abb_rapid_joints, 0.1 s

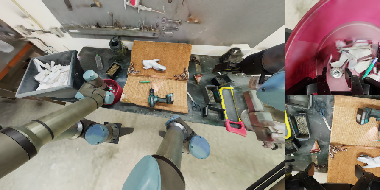R joints 45 -127 112 -96 -71 -41, 375 -365 409, 46 1 -89, 0 100 1, 88. L joints 80 -97 143 -135 -92 51, 333 373 42, -2 -3 -100, 87 49 -3, 42. Camera 72 -3 758, 37 8 -93, 10 -99 -5
T_ROB_R: MoveAbsJ [45.3,-126.7,111.7,-95.9,-71.0,-40.6], vmax, fine, tool0;
T_ROB_R: g_MoveTo 87.6;
T_ROB_L: MoveAbsJ [79.8,-97.0,142.6,-135.1,-92.3,51.4], vmax, fine, tool0;
T_ROB_L: g_MoveTo 41.9;

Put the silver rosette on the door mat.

T_ROB_L: MoveAbsJ [79.8,-96.5,142.8,-135.8,-92.3,51.4], vmax, fine, tool0;
T_ROB_L: g_MoveTo 1.7;
